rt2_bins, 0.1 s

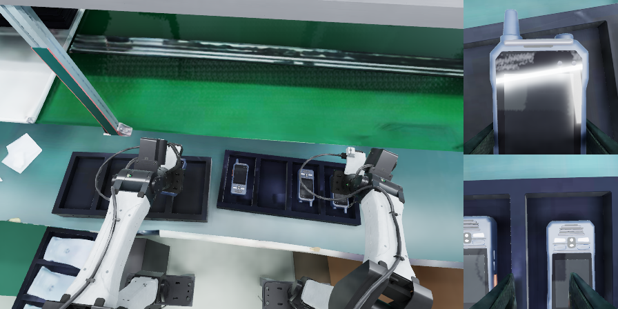R 340 -337 109, 42 -4 -91, -8 -100 0, 39. L 313 187 142, 39 -6 -92, -13 -99 1, 54. Camera 76 11 837, 42 0 -91, 5 -100 2

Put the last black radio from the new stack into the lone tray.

0 128 128 127 128 128 128 157 129 105 126 129 129 127 222
